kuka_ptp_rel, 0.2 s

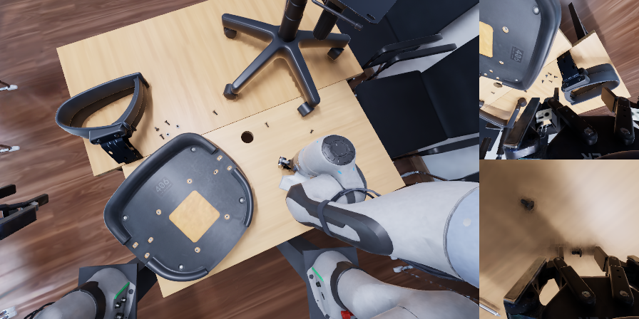R joints 16 9 0 -158 -3 167 41, 372 -281 16, 0 0 -100, 37 93 0, 53. L joints -36 -85 38 -171 44 116 -13, 318 380 317, 45 -15 -88, 32 95 1, 71. Camera 290 -54 742, 18 -4 -98, -6 -100 3

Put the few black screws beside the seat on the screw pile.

R: PTP_REL {A1 0.18, A2 -0.02, A3 -0.05, A4 -0.04, A5 0.11, A6 0.01, A7 0.01}
R: GRIP(53.2)
L: PTP_REL {A1 -0.16, A2 0.15, A3 0.03, A4 0.07, A5 0.09, A6 0.09, A7 -0.13}
L: GRIP(70.3)
